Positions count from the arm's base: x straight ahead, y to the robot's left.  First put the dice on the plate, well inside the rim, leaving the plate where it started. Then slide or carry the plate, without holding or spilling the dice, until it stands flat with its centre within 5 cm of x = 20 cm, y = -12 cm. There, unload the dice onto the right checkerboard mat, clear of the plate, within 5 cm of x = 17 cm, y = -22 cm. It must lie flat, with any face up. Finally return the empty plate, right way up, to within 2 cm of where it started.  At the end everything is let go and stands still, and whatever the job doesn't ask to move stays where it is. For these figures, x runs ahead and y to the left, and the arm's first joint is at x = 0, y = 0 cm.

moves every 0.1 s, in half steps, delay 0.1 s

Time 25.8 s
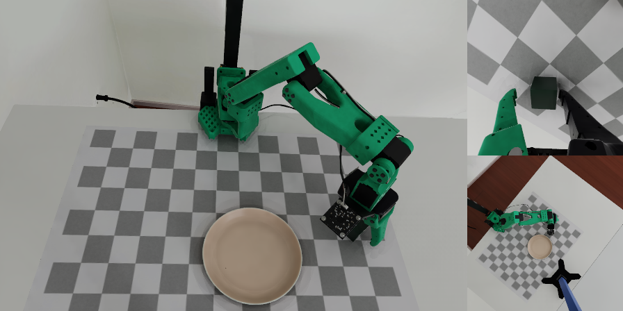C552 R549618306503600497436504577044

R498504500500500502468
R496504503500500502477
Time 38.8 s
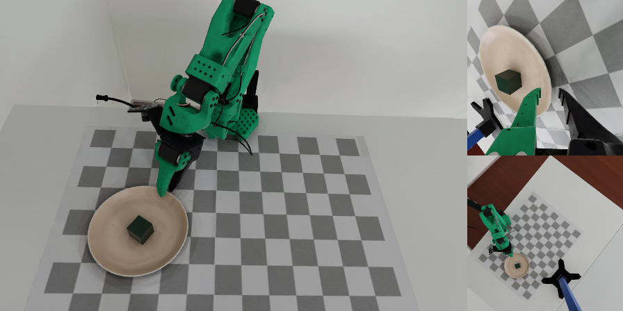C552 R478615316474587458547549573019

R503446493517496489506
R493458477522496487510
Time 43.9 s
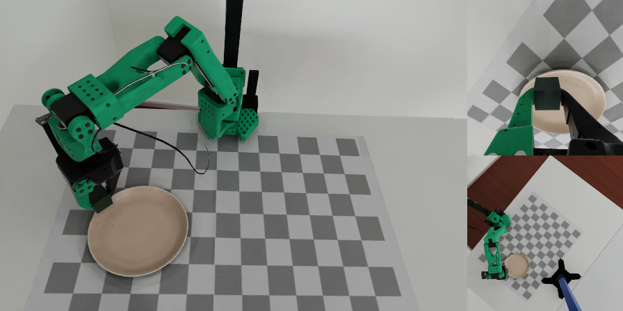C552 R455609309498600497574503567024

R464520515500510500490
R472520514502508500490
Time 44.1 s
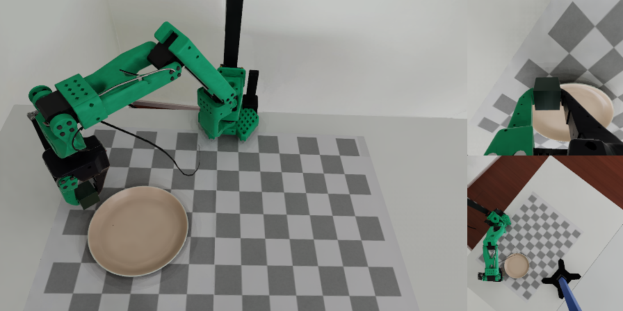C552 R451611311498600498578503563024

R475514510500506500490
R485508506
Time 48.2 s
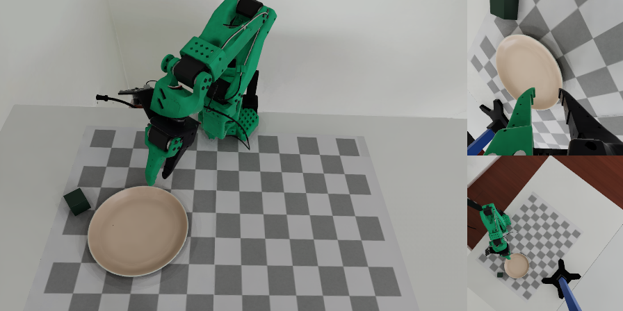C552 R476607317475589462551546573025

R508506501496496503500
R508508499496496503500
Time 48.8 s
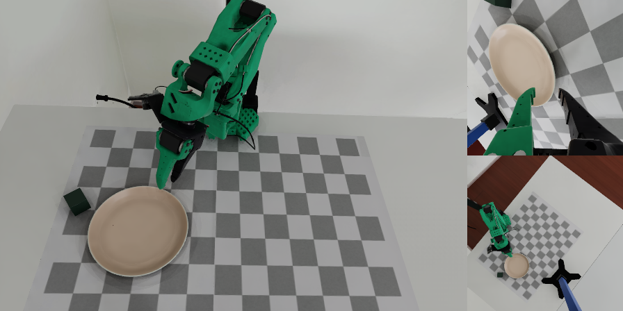C552 R479610317475587458546549574025

R504500497
hold
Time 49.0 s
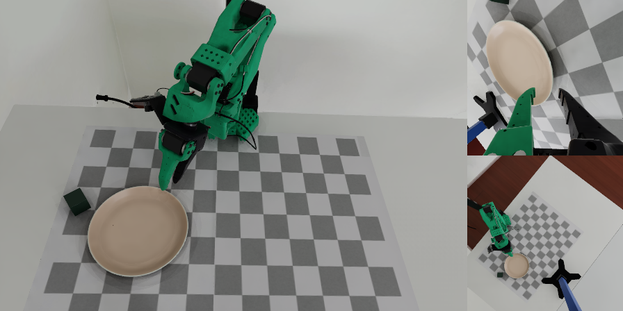C552 R480611317475587458546549574025

hold
hold
hold
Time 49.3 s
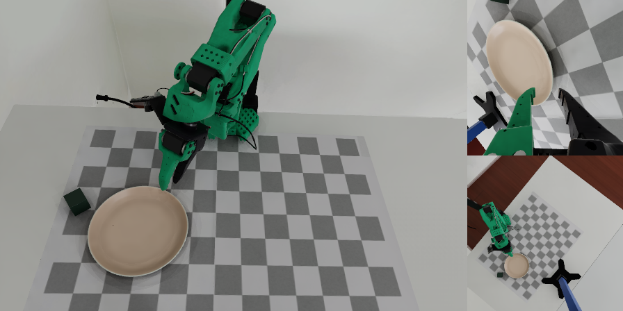C552 R480611317475587458545549574025

hold
hold
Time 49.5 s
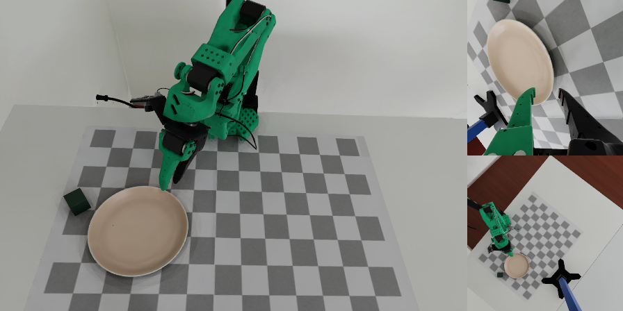C552 R480611317475587457545550574025

R497508496500500500495
R495518493502500500495
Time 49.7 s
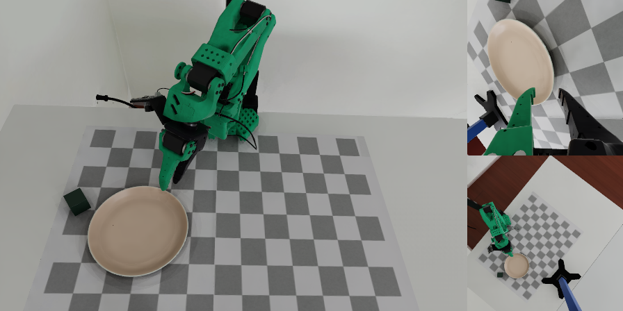C552 R479610316474586456544551573024

R500518498506500497500
R500516500506500497500
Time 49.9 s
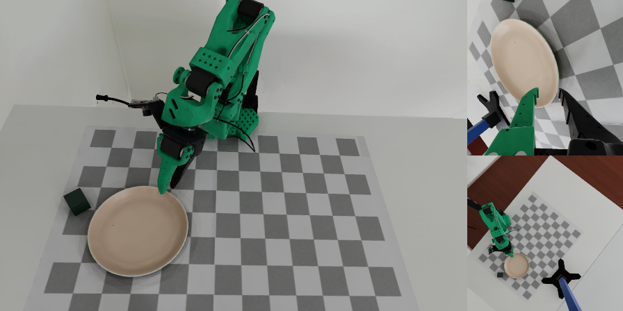C552 R479612315474585455544552573021

R498516498
R500516498
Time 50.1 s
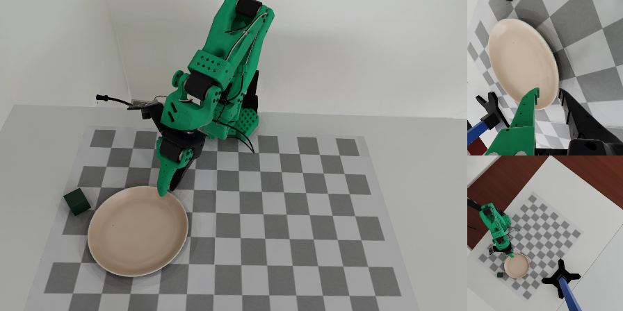C552 R478613314474586455544552573021

R497514496
R497514494502500500500
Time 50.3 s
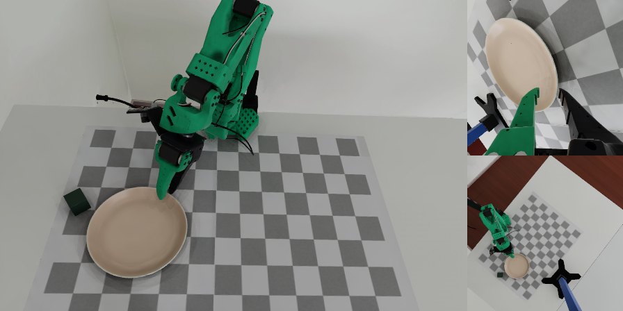C552 R478614314474586456544551574021

R497512494
R498508498502500498479
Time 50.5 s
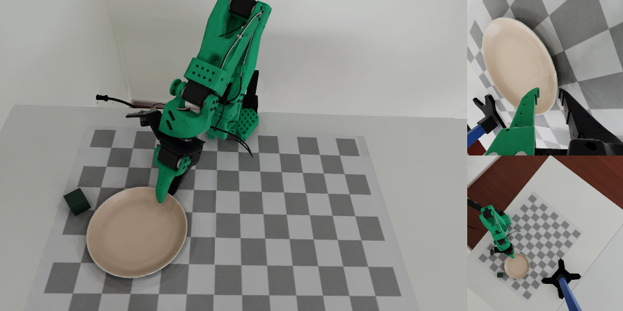C552 R478615313474586456544551573021

R500504502504500497479
R500504502502500498489
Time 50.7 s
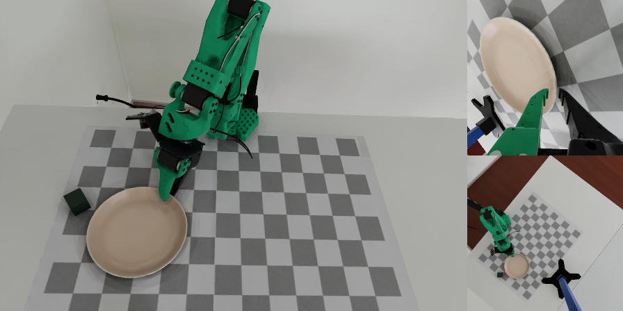C552 R478616313474586456544551574011

R500504502
R503504504
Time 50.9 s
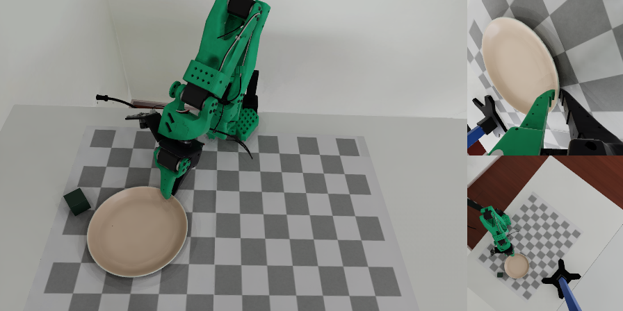C552 R478616313474586455544552573004

R502504502
hold
R500504502
hold
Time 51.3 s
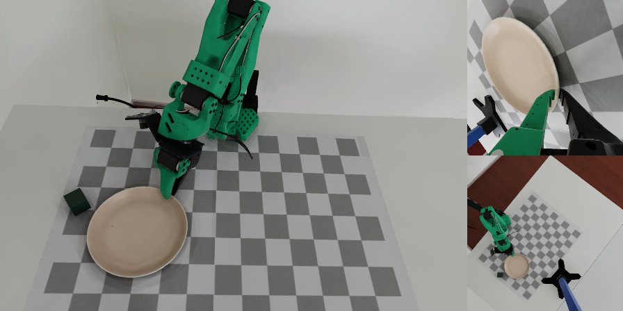C552 R478616313474586455544552573004

hold
hold
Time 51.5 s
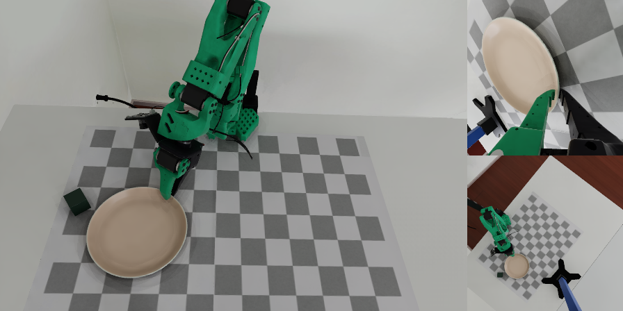C552 R477616313474586455544552573004

R512500500502494500497
R522502499504486497497
R535500491502476500497
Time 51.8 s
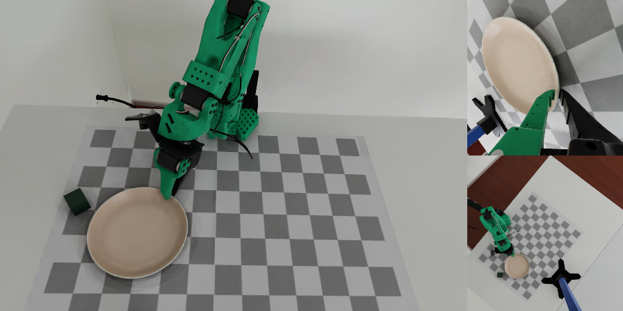C552 R478616313474586455544552574004

R545500487500470500497
R551500488500466500497
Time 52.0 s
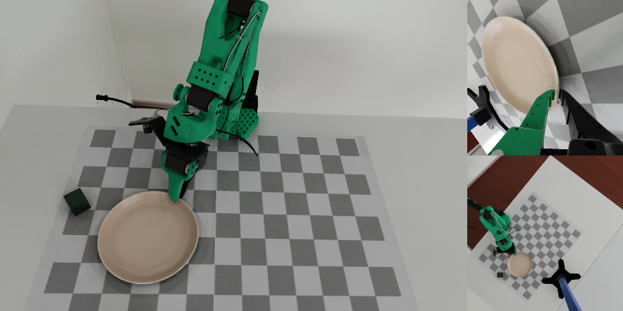C552 R482616311479586453536551578004

R551498490500466500497
R551498492500466500497
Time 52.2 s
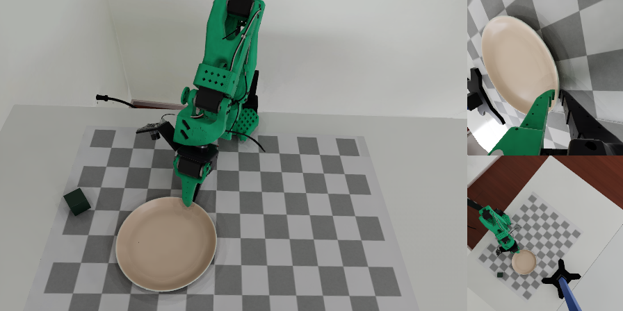C552 R486616310484586452529551581004

R551500492500466500497
R551498490498466500497
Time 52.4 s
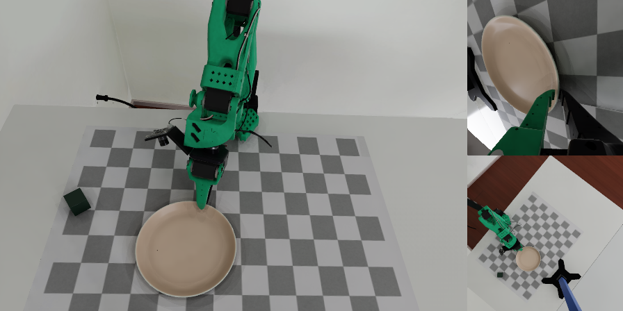C552 R492615309490586450519551584004

R547496491496470501497
R531498493498480500497
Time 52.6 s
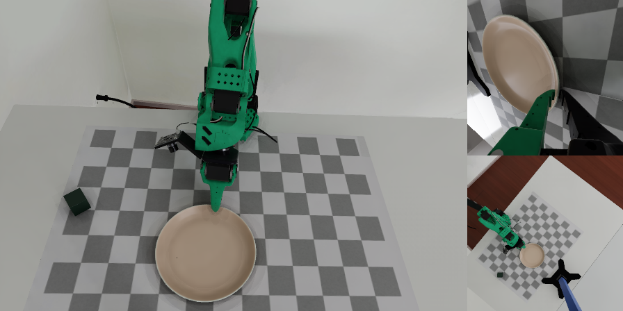C552 R497615308496586449509551586004

R526498496498484500497
R526500500500482500497
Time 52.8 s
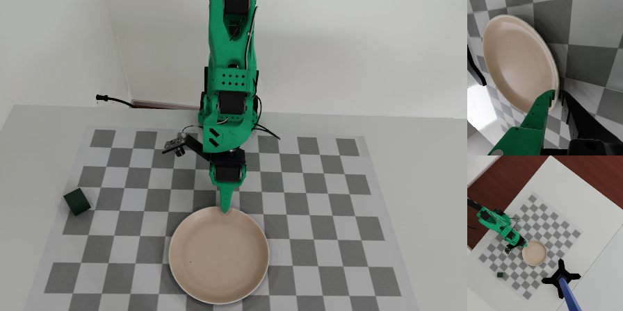C552 R501615308500586449502551586004

R526500498500484500497
R520500499500488500497
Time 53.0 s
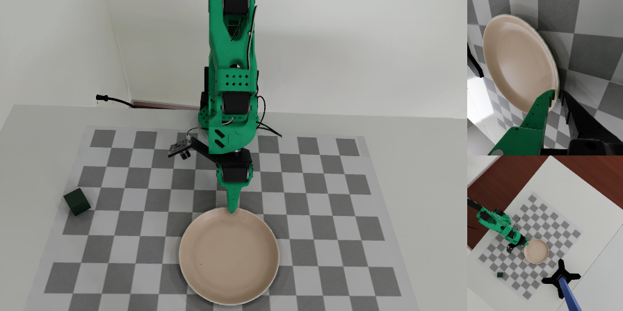C552 R503615307503586449497552586004

R516500500500490500497
R514500500498490500497
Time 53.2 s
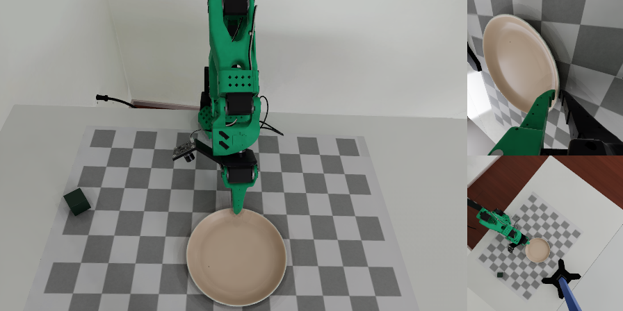C552 R506615307505586449492552585004

R514502502500490500497
R516502502500490500497
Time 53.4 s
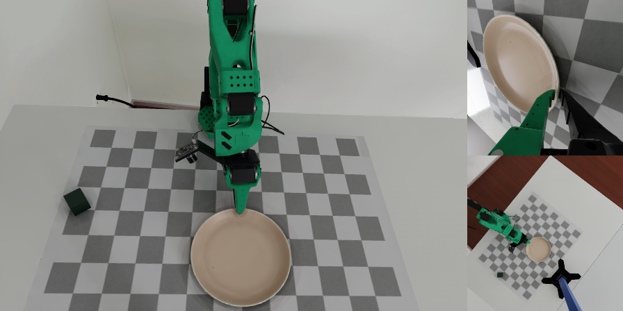C552 R507615307506586449491552585004

R514502502500490500497
R508502501500494500497
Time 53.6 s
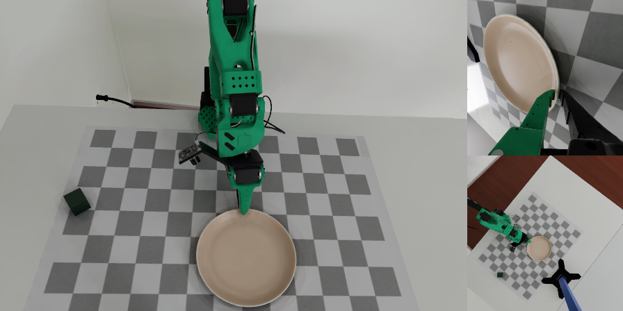C552 R508615307508585448487552584004

R504500501
hold
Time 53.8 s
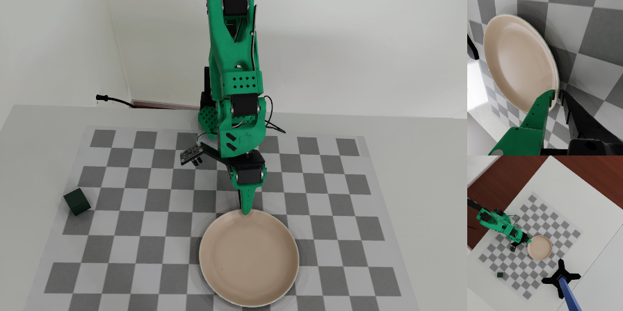C552 R509615307509585448487552584004

hold
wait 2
R502500500500498500517
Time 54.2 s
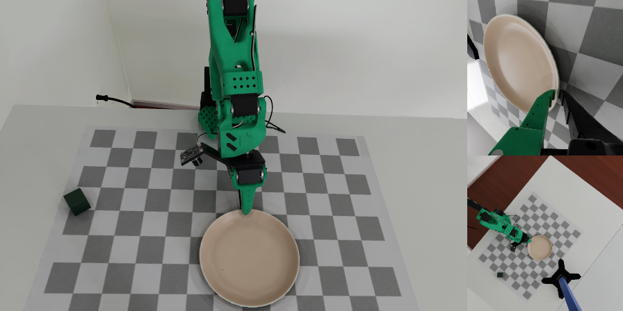C552 R509615307509585448487553584004

R502500500500498500517
R500498500500500500513
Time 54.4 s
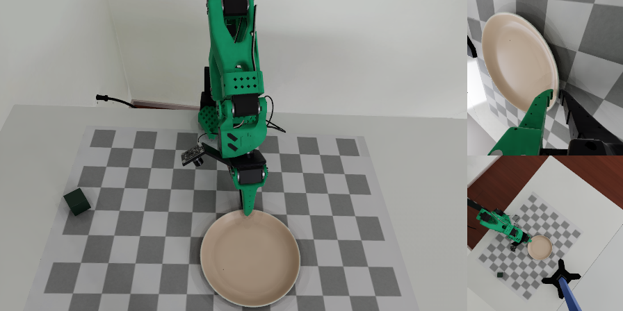C552 R509616307510585449485552584011

hold
hold
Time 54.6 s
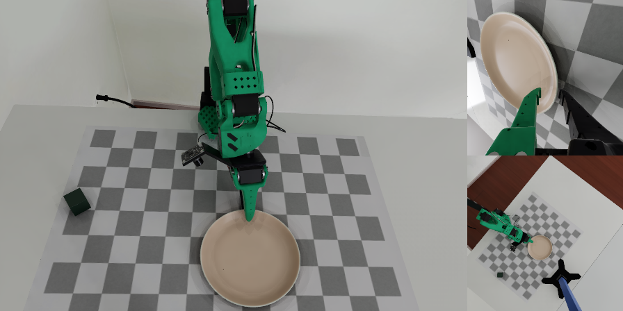C552 R509616308509586450485551585019

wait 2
R497484507
R496468517
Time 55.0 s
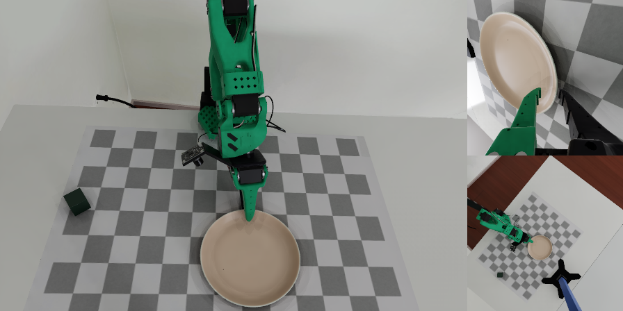C552 R509616308509586450485551585019

R497446519496500499506
R495432521496500499506
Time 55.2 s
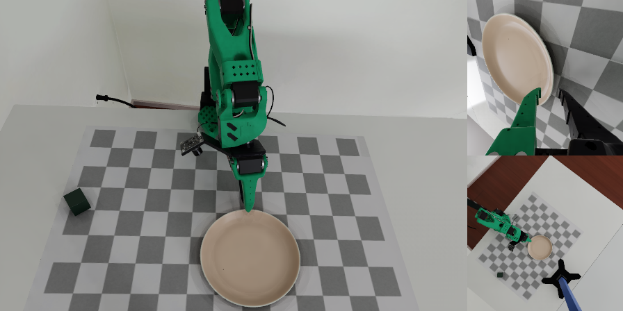C552 R509612311509587452485549586020

R498434510494500499509
R499446504496500499507
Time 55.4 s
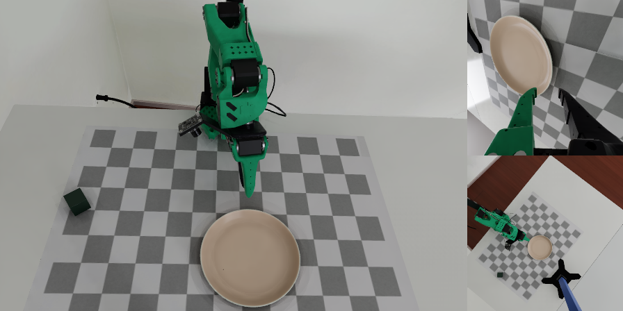C552 R508606314509587452485548586024

R498470502
R500488498
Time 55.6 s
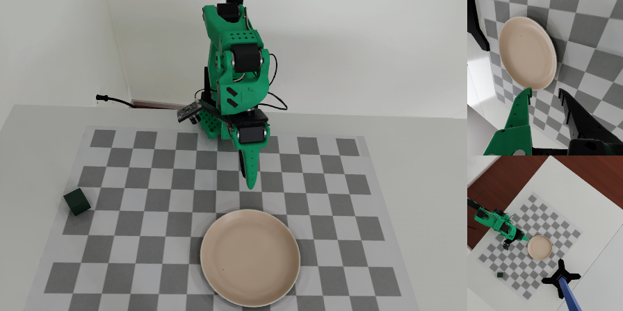C552 R508602314509588452485548586028

R500496498
hold
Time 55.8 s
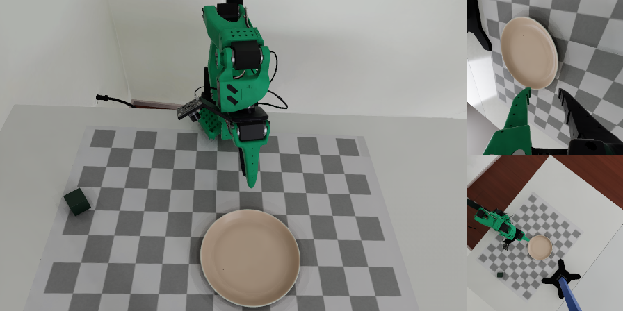C552 R508601314509587452485549586030

hold
hold
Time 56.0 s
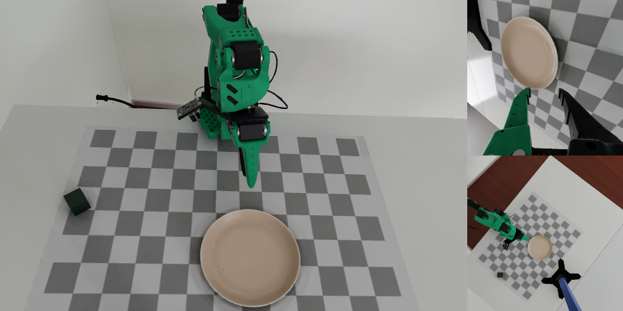C552 R508601314509587452485549586030

hold
hold
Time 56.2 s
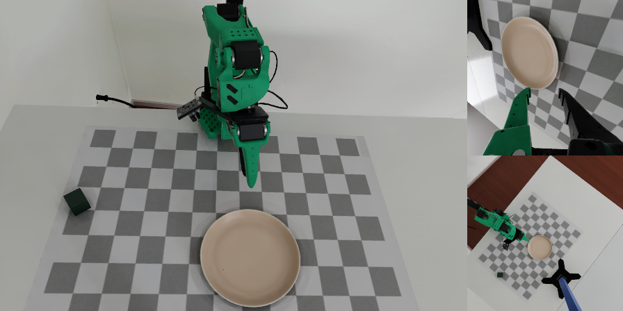C552 R508601314509587452485549586030

hold
hold
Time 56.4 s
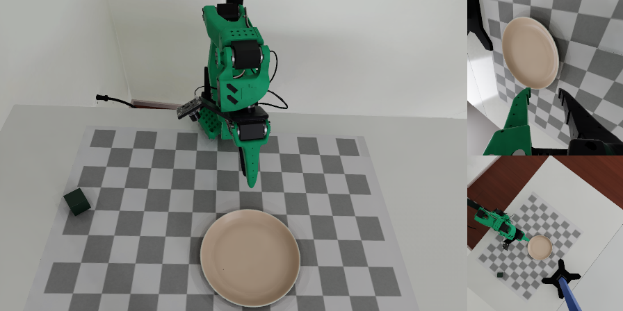C552 R508600314509587451485550586030

hold
hold
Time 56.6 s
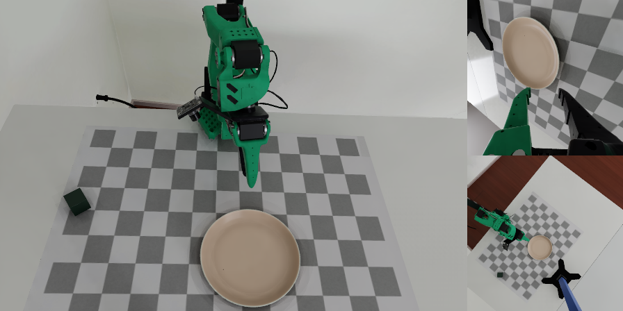C552 R508600314509587451485550586030

hold
hold
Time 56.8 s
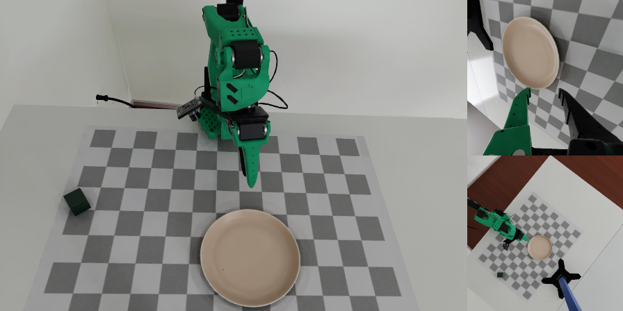C552 R508600314509587451485550586030

done
